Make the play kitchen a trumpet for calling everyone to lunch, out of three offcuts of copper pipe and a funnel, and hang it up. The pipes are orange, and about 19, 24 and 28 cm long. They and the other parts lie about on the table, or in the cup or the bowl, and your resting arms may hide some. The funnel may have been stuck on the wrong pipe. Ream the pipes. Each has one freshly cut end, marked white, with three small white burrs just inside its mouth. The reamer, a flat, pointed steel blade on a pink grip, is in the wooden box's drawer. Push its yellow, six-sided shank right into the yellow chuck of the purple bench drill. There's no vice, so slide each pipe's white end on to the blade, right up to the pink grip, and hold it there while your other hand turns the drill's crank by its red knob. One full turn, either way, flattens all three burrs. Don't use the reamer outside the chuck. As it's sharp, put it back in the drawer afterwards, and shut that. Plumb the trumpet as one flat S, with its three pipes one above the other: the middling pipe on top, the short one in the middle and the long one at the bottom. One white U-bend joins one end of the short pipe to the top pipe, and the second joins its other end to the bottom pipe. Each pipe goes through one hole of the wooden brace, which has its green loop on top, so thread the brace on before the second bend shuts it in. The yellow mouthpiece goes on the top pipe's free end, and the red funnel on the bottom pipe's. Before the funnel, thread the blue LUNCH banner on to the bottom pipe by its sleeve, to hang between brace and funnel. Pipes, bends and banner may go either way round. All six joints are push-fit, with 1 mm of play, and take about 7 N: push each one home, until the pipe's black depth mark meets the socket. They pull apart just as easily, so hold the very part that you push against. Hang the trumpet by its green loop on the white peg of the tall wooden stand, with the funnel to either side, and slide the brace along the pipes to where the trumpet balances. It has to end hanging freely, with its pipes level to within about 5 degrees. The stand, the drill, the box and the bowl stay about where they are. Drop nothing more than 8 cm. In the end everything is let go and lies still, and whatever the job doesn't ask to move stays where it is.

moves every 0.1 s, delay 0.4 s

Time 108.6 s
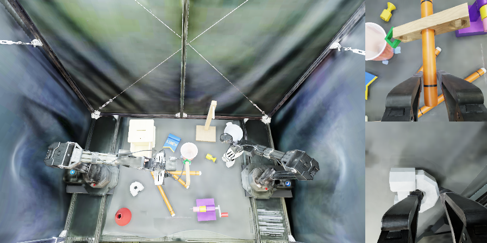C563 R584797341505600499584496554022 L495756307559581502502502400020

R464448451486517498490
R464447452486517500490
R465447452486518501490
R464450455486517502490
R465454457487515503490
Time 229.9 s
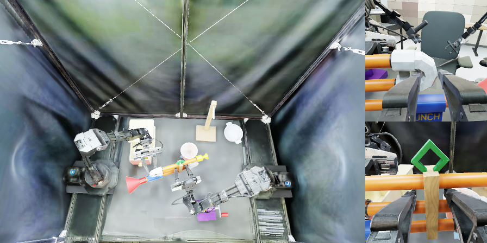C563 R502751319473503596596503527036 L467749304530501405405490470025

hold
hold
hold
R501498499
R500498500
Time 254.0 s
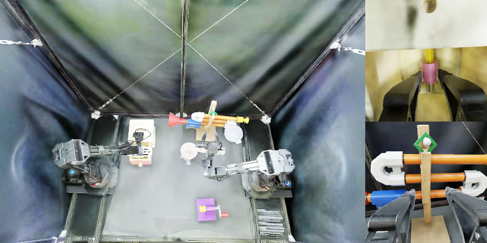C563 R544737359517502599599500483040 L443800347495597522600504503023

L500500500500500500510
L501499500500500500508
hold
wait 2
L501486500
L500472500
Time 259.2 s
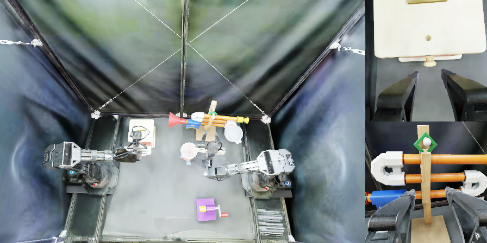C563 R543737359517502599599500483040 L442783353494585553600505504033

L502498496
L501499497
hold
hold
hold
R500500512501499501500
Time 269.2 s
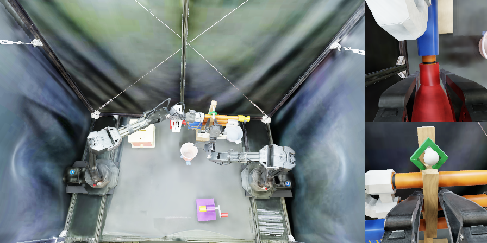C563 R546737381512500599599498488017 L509759381540588525496529404030

L497501501
L495501501
L494500501
L494499501
L493499502
L493498502
L494498502
L494498502
L494498502
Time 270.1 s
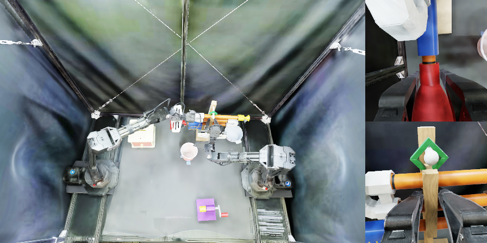C563 R546737381512500599599498488017 L509759381540588524496528404030

L494499503
L495499504
L496500504
L497500504
L498500503
L499500502
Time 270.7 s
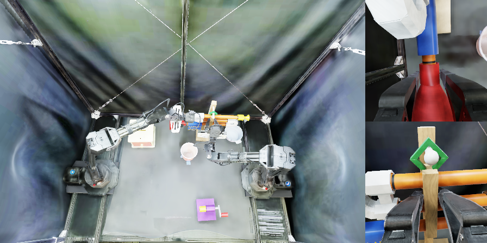C563 R546737381512500599599498488017 L508759380540588524496528404030

hold
hold
L500499500501500500519
L500500500500500500519
L500500499500500500516
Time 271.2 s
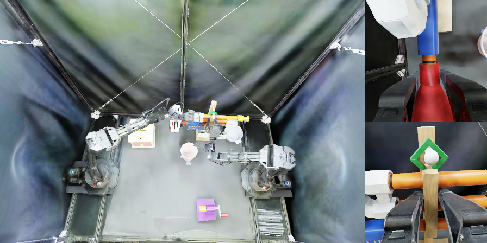C563 R546737381512500599599498488017 L507759381540588524496528404030

L503498497
L504499495
L504499495
L504498495
L504499497
L503498497
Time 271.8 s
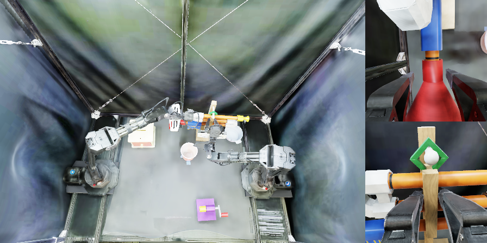C563 R546737381512500599599498488017 L506759382539589525497529404047

L498490496
L492481496
L487474494
L485470493
L485470493
L485470495
L489474497
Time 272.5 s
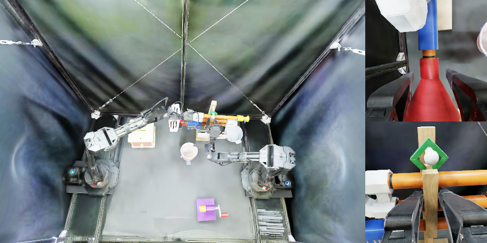C563 R546737381512500599599498488017 L504754380540588525496529404047

L491480498
L495488500
L497495502
L499497504
L499498504
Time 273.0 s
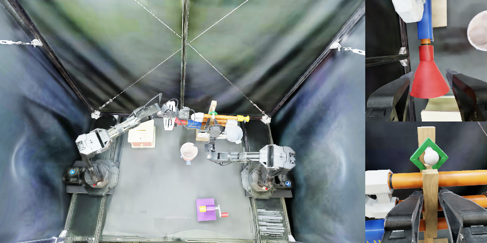C563 R546737381512500599599498488017 L499743377540588524495528404047

L499498504
L499499503
L499500504
L499501502
L500501502
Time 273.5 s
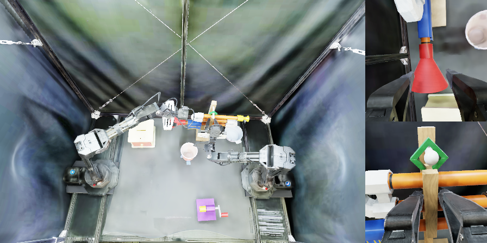C563 R546737381512500599599498488017 L499741376540588525496529404047

hold
L500502500
L500502500
L500502500
L500503500
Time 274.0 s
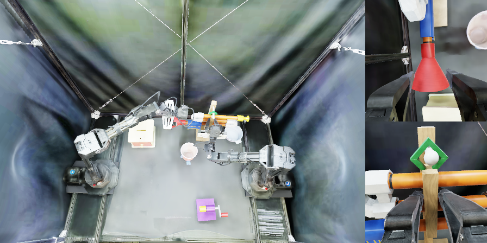C563 R546737381512500599599498488017 L498741377540588525496529404047

L500503500
hold
L500502500
L501502499
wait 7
R500500500500500500524
R500500500500500500524
R500501500500500500519
R499501499
R498501498
R498502498
R498501498
R499501499
hold
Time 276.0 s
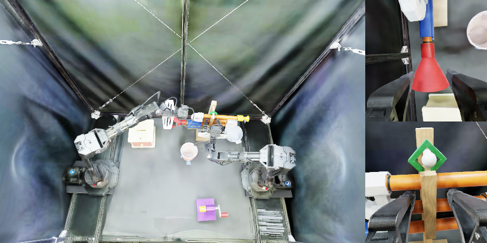C563 R547737381513499599599498487040 L498741377540588525496529404047

R498501489
R498502478
R497502467
R497502463
R498502463
R498502464
R500501472
R500501478
R499502488
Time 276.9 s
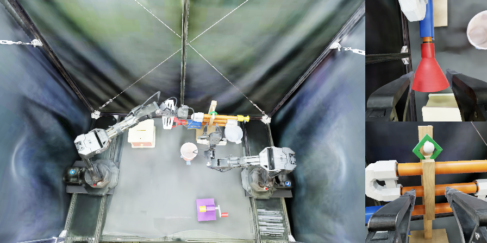C563 R545738368512499599599498488040 L498741377540588525496529404047

R499501495
R499501499
hold
R499502499
R499501500
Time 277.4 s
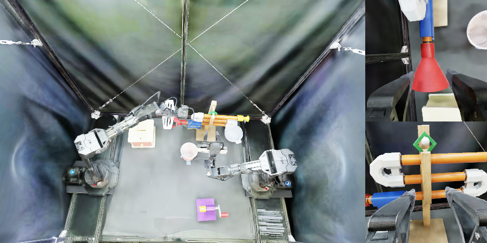C563 R545738360512499599599498488040 L498741377540588525496529404047

R498501500
hold
hold
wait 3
R502503501499500493494
R504505502499500486494
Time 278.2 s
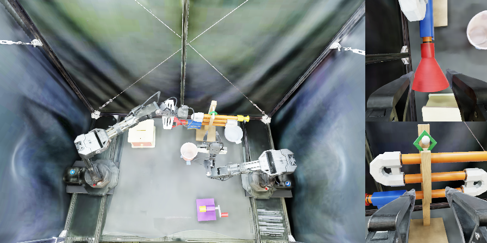C563 R545738360513500599599498487040 L498741377540588525496529404047

R507509505498500478500
R509512506498500472500
R511513507498500470500
R513513509498500470500
R513513509499500469500
R513513509499500469500
R512512509499501470500
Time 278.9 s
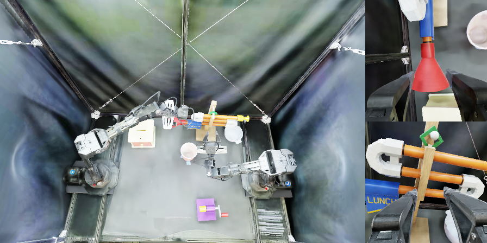C563 R546740361511499599593466489034 L498741377540588525496529404047

R513513508498501470500
R513513508498500470500
R513514508498500470500
R513513508499500469500
R513513509499500469500
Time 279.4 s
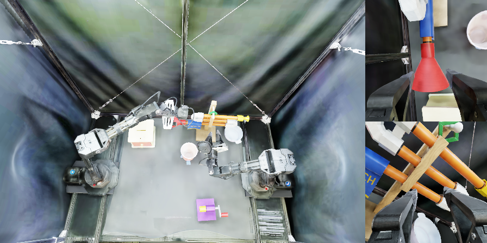C563 R550745364510497599564424491034 L498741377540588525496529404047

R513514509498500469500 L505511503
R514514509498501470500 L511521505
R513513513499501472500 L516531506
R513512519499501475500 L517532506
R511508527499501484500 L516530506
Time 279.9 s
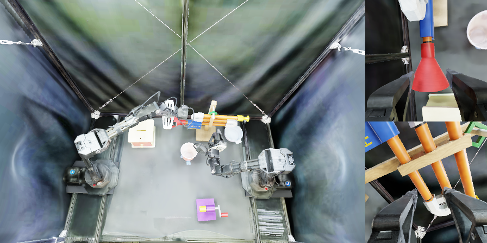C563 R553750366507496600526404494034 L499741377540588525496529404047

R509505532499501493500 L514528506
R507503529 L512523505
R506502525 L510520505
R503502515 L506512503
R502501507 L503506500
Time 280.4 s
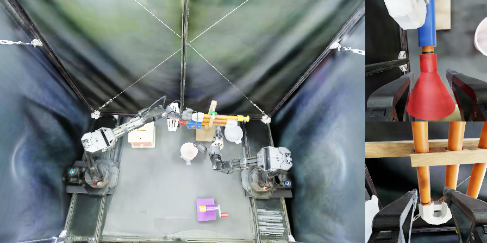C563 R556753375507496600497400496034 L505754380540588525496529404047

R501500502 L501502499
hold
R502500501
hold
R502500501
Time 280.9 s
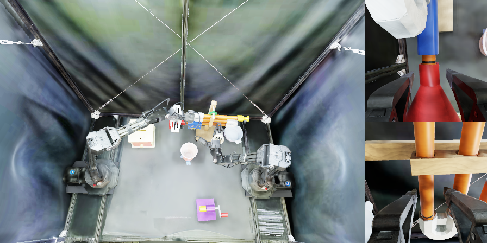C563 R557753381507496600496400496034 L507759381540588525496529404047

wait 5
R501503500500499499466 L501499500500500500460
R500505500499498499466 L502499499499500501460
R501504500499498499480 L501498500499500500466
R501503499500499500483 L502496500500500500471
R501501499500499500483 L501494501501500499471
R501501499500499500484 L501495501501500499471
R501501499 L502495501
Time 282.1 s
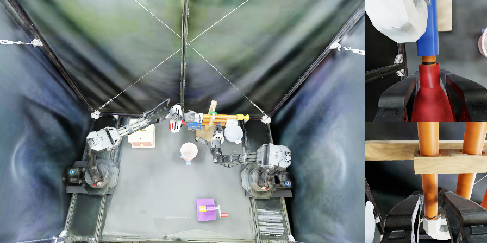C563 R557754381506497600495400497017 L507760381539589524496528404030

R501502499 L502496501
R500501499 L503495501
R498501499 L504496501
R498501499 L505497501
R497501499 L506496499
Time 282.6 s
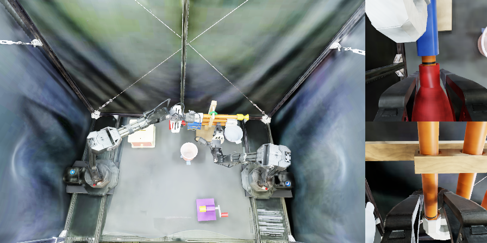C563 R557755382505496600496400497017 L508760381539589524496528404030

R495501499 L506497499
R495501499 L507497499
R494501499 L506497498
R494501499 L505497497
R496500499 L502498497
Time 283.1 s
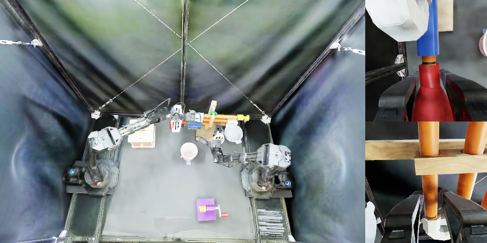C563 R557755382506497600496400497017 L508760382538589525497528404030

R499500499 L499497498
L500497497
R498500498 L499496498
R498500499 L499497498
R498500499 L499496497
R498501499 L499496497
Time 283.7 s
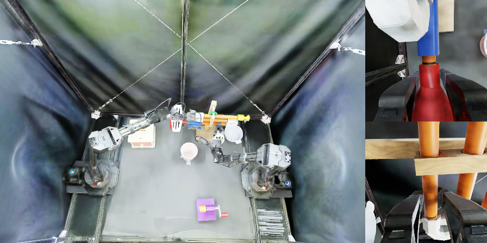C563 R558755382506496600496400497017 L509760382538589525497528404030

R498500499 L499497498
R498500499 L500496497
R498500499 L499497498
L500497499
L501497499
L501497499
